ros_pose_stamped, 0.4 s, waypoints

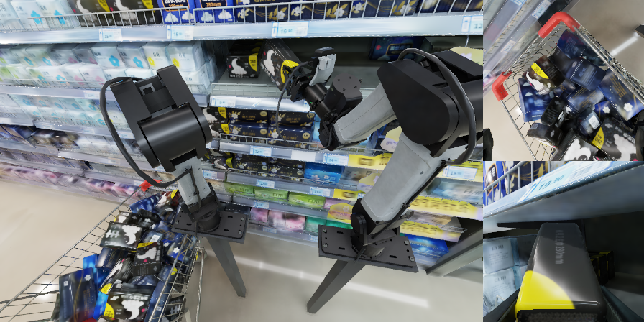R 362 6 131, 73 59 34, 65 -76 -9, 48. L 175 360 -109, 19 17 -97, -67 -69 -25, 97. Camera -244 2 404, 65 21 -73, 20 -97 -10
right_pose: {position: {x: 0.3623, y: 0.0056, z: 0.1310}, orientation: {x: -0.550, y: -0.167, z: -0.758, w: 0.307}}
right_gripper: {position: 0.0477}
left_pose: {position: {x: 0.1751, y: 0.3605, z: -0.1087}, orientation: {x: -0.918, y: 0.375, z: -0.058, w: 0.114}}
left_gripper: {position: 0.0968}

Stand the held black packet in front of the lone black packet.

right_pose: {position: {x: 0.3646, y: 0.0041, z: 0.1330}, orientation: {x: -0.547, y: -0.163, z: -0.762, w: 0.305}}
right_gripper: {position: 0.0033}
left_pose: {position: {x: 0.0922, y: 0.4264, z: -0.1872}, orientation: {x: -0.983, y: 0.085, z: 0.094, w: 0.136}}
left_gripper: {position: 0.0982}
